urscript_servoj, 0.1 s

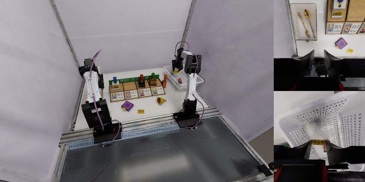R joints -15 128 115 -48 2 -1, 505 -441 103, 46 -15 -87, -25 -97 3, 53. L joints 9 55 66 -66 6 7, 209 327 227, 58 0 -81, 1 -100 0, 38. Camera -432 176 756, 72 -14 -68, -19 -98 0
servoj([-0.2532, 2.2339, 2.0024, -0.8322, 0.0266, -0.0168]) # right
rq_move(103) # right
servoj([0.1612, 0.9637, 1.1544, -1.1473, 0.1018, 0.1258]) # left
rq_move(147) # left

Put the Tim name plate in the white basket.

servoj([-0.2845, 2.3579, 2.0965, -0.7860, -0.0193, -0.0275]) # right
rq_move(219) # right
